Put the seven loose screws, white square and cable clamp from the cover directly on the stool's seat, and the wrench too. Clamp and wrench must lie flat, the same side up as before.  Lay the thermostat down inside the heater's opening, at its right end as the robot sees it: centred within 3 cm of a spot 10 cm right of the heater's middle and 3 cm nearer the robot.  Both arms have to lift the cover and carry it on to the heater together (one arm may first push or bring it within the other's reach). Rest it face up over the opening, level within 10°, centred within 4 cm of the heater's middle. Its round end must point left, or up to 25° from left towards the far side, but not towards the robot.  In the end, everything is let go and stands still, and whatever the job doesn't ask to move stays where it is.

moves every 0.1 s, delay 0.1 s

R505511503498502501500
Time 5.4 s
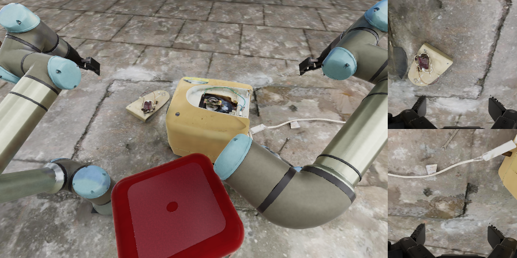C552 R621615411505587549400505502088 L392618419502587549400501502088

R519541508494508505500
R534585513489516510500
R541625510484524513500
R535652499479529513500
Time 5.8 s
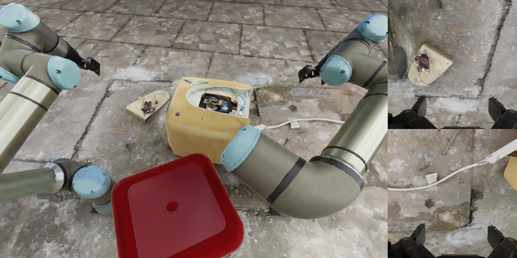C552 R628634414504591541401498515088 L392618419502587549400501502088

R518603495485519508500
R507605483485520507500
R499610470484522505500
R497598472485519505500
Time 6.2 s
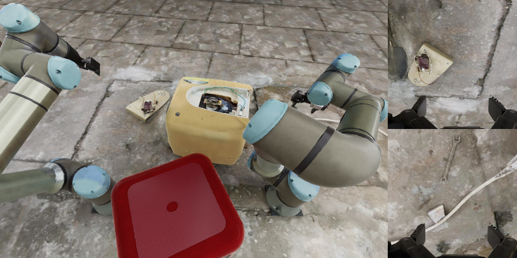C552 R636677411502598520410493543088 L392618419502587549400501502088

R490577468487516503500
R487563468489514502500
R485565464489514502500
R493526484495506500500
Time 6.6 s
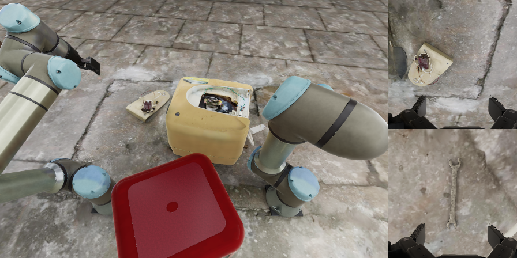C552 R632708399500600502422498563088 L392618419502587549400501502088

R498506496
hold
hold
hold
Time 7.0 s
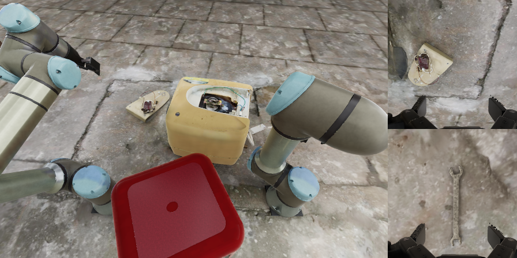C552 R631712396500600500425500566088 L392618419502587549400501502088

R498502498500499500460
R496504495500499500460
R494505493500499500460
R494505494500500500460
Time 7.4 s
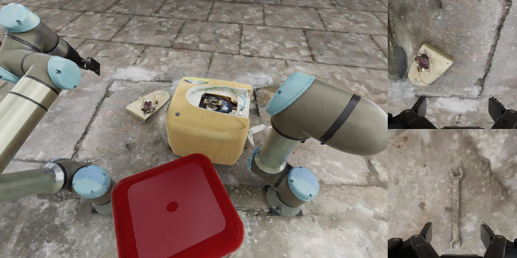C552 R630713395500600500424500565064 L392618419502587549400501502088

R495504495500500500466
R495504495500500500476
R495503495501500500486
R496503496
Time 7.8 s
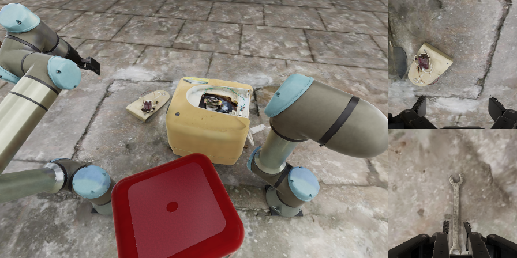C552 R628714393500600500424500565022 L392618419502587549400501502088

R497503496
R498502498
R498503498
R499503499
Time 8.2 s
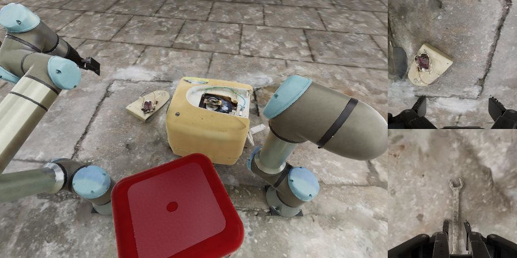C552 R627715392500600500424500565022 L392618419502587549400501502088

R498504499
R499503499
R499503499
R499503499
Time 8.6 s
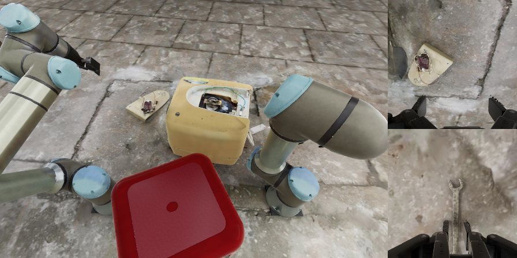C552 R627716392500600501424500565022 L392618419502587549400501502088

R499504499
R498503499
R498503498
R499503498
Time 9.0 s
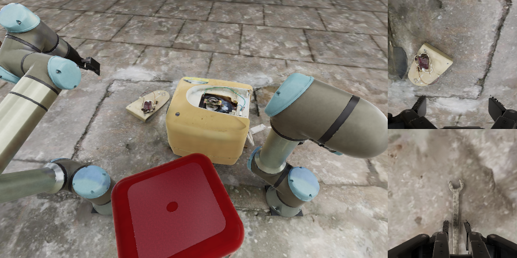C552 R627717392500600501424500565022 L392618419502587549400501502088

R499503499
R499503499
R499503499
R498503499
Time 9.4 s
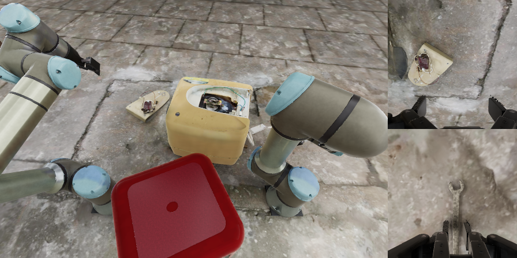C552 R626718391500600501424500565022 L392618419502587549400501502088

R499503499
R499502499
hold
hold
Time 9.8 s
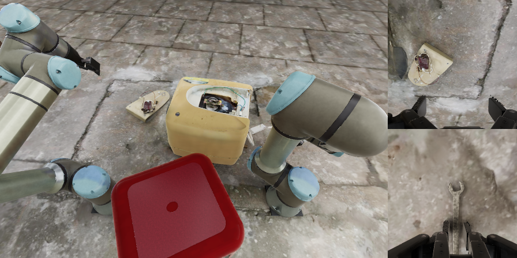C552 R626719391500600501424500565022 L392618419502587549400501502088

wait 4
R500501500
hold
R500502500
hold
hold
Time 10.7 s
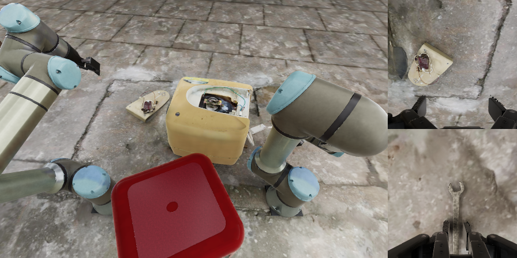C552 R626719391500600501424500565022 L392618419502587549400501502088

hold
hold
hold
R500501500
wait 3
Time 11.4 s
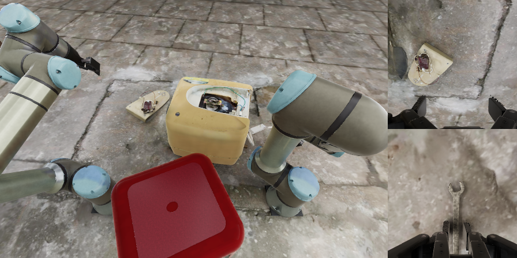C552 R626720391500600501424500565022 L392618419502587549400501502088

R500501500
hold
hold
hold
hold
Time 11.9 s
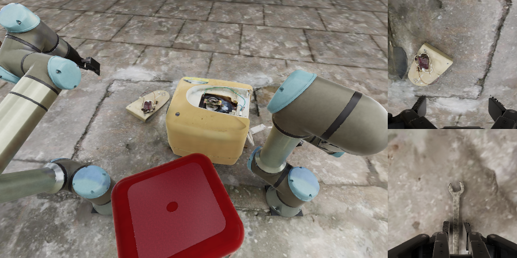C552 R626720391500600501424500565022 L392618419502587549400501502088

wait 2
R500500500500500500478
R500500500500500500478
R500500500500500500479
R500500500500500500492
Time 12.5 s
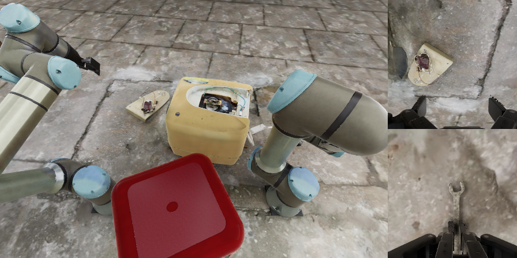C552 R626720391500600501424500565009 L392618419502587549400501502088

R500500500500500500492
R500500500500500500492
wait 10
R499489500
R498478500
R491458503500494500492
R483449504500488500492
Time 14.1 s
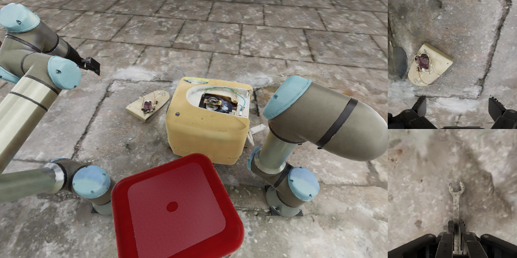C552 R625715391500600500424500565009 L392618419502587549400501502088

R474442505500481500492
R470444505500479500492
R467444505500478500492
R466444505500478500492
